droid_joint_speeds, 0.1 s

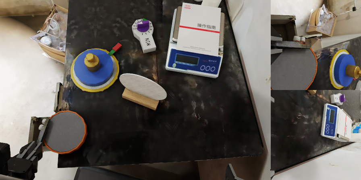R joints 55 -8 -41 -159 -22 48 30, 251 -329 131, 78 20 -59, 25 -97 0, 107. L joints 61 83 -32 -146 41 -24 71, 147 255 48, 71 8 -70, 11 -99 0, 16. Camera 155 -53 719, 35 9 -93, 25 -97 0

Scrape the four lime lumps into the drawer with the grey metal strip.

[0.00, 0.00, 0.00, 0.00, 0.00, 0.00, 0.00, 0.00, 0.01, 0.03, 0.00, 0.00, 0.02, -0.02, 0.01, 1.00]
